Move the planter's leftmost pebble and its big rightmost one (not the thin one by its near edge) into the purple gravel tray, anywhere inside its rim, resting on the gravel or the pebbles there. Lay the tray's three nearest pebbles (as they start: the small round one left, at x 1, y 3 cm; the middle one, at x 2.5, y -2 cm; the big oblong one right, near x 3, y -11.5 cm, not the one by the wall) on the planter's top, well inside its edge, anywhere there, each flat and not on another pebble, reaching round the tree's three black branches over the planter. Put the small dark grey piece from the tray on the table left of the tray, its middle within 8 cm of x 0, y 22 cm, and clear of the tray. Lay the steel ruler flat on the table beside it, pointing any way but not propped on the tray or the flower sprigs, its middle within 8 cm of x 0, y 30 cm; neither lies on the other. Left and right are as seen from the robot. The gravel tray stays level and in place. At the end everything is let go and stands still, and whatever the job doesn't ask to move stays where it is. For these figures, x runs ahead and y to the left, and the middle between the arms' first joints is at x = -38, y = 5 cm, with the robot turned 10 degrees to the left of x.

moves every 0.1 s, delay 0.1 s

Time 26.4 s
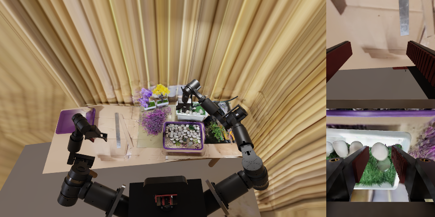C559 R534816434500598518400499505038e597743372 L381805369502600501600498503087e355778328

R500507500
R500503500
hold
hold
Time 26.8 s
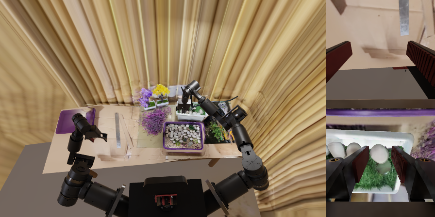C559 R534819435500598518400500505038e597744372 L381805369502600501600498503087e355778328

hold
R500500500500500500461
R500500500500500500461
R501500500500500500469
R500500500500500500469
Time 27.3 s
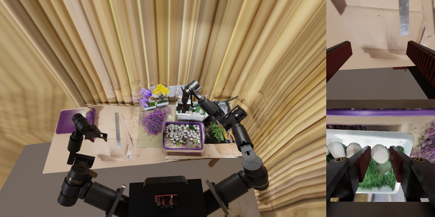C559 R534819435500598518400500505032e597744372 L381805369502600501600498503087e355778328

R500500500500500500469
R500493499
R500486498
R502475490
R503466483
R509479470497500500490
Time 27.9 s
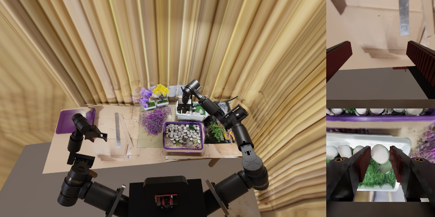C559 R535813431501599517400500505032e599743372 L381805369502600501600498503087e355778328

R515495459495501500490
R520507448494502500490
R522513443494502501490
R523516441494501501490
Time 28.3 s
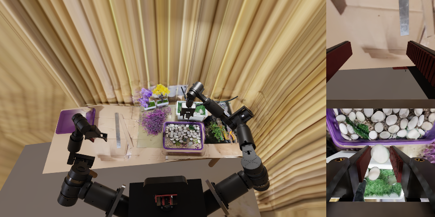C559 R541811414501599511400500508032e608746371 L381805369502600501600498503087e355778328

R524516441494501500490
R524515441494502500490
R523515441493502501490
R522518443493501501490
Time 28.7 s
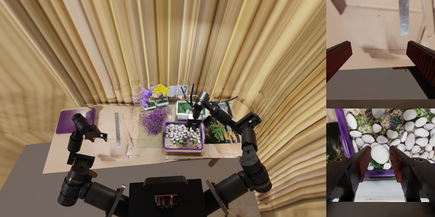C559 R551817390500600502401500512032e621754366 L381805369502600501600498503087e355778328

R522521445493501501490e527521477
R516529459496501500490e522520478
R510537473
R504531486
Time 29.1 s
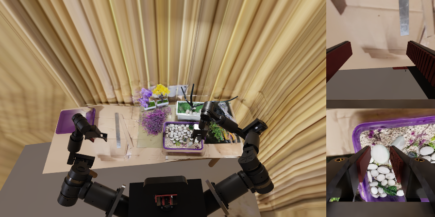C559 R559826372499600495401500513032e631762358 L381805369502600501600498503087e355778328

R502523493
R501515498
R501512499
R501506499
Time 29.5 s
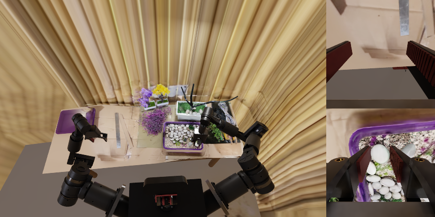C559 R560835369500600495401500513032e634765354 L381805369502600501600498503087e355778328

Re502496502
Re502495503
hold
hold
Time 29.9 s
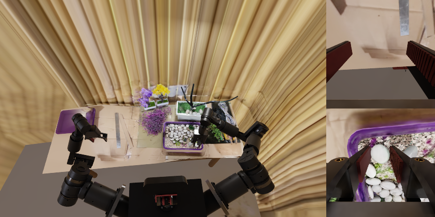C559 R560836369500600495401500513032e635765354 L381805369502600501600498503087e355778328

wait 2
R500500500499500500514
R500500500499500500511
R500500500500500500510
hold
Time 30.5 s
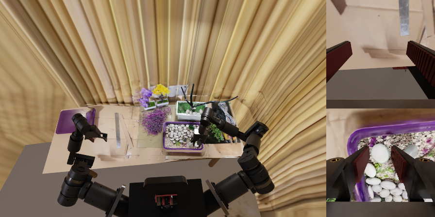C559 R560836369500600494401501514039e635764354 L381805369502600501600498503087e355778328

hold
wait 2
R500493501
R500487501
R493474504
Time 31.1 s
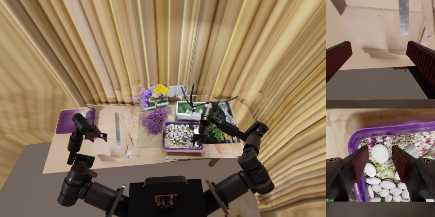C559 R560835368500600494401501514040e634764355 L381805369502600501600498503087e355778328

R486465507499501500500
R468472512497502501500
R453484515495504501500e451495520
R445492516495505501500
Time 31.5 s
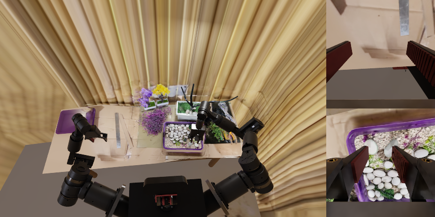C559 R552824372500600491401501516040e624761361 L381805369502600501600498503087e355778328

R444495516495504501500
R456506509496503501500
R468516504497502500500
R484520499
